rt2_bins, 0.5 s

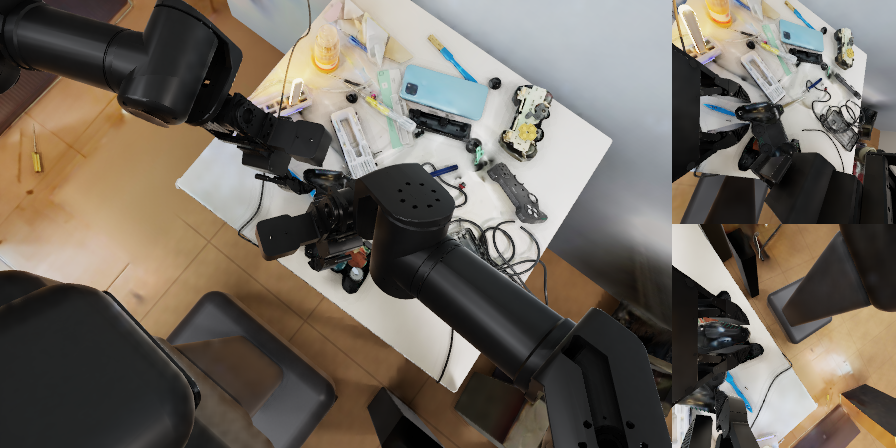R 297 -2 73, -29 16 -94, 52 86 -1, 37. L 393 82 80, 21 -39 -90, -94 -32 -8, 37. Camera 229 -108 865, 16 13 -98, 62 -78 0

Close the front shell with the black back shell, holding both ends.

0 124 99 132 131 141 194 187 98 120 128 132 141 193 187
